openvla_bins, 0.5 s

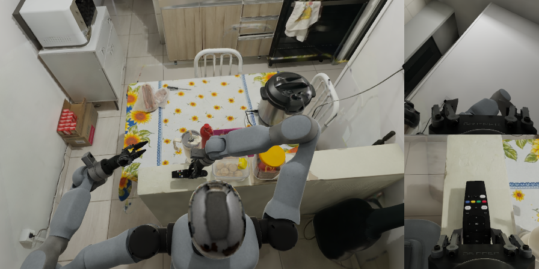R -65 201 1252, -43 48 76, -6 -86 51, 45. L -226 46 968, 87 -47 -15, 8 43 -90, 69. Camera 1229, -2 -51 -86

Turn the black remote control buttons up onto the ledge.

128 131 133 128 128 128 82 128 128 128 128 128 128 175
